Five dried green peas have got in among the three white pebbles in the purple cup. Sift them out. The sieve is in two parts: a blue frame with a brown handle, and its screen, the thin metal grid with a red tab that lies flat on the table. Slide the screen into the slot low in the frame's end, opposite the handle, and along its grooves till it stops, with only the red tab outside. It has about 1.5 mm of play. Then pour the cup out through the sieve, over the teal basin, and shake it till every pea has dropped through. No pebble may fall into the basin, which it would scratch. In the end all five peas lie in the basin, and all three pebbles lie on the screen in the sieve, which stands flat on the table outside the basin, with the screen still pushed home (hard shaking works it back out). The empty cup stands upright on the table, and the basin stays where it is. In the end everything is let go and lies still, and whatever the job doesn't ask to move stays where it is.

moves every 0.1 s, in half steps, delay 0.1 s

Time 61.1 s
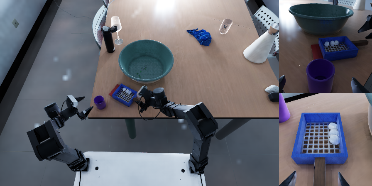C559 R493729376428551546555504583052 L423715364571519568569499428086

R507484489495498492500 L500494496
R505480489495498492500 L502496498
R503474492497500492500 L500494498
R503478494497500494500 L500494498
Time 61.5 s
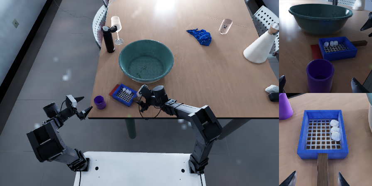C559 R494726374430557544555504583052 L422715363571519568569498428086

R503484492497498494500 L502494500
R503484492497498494500 L502496500
R503482494
R503482494498500496500
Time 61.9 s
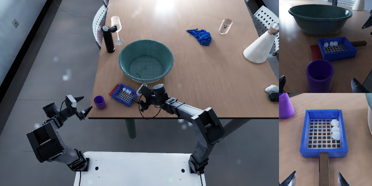C559 R495723373432559542555504583052 L422714363571519568569498428086

R502488496
R500492498
R500494498
R498494498
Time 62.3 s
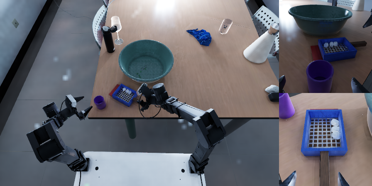C559 R495722372433561542555504583052 L422714363571518568569499428086

R498494498
R500494500
R500496500
hold
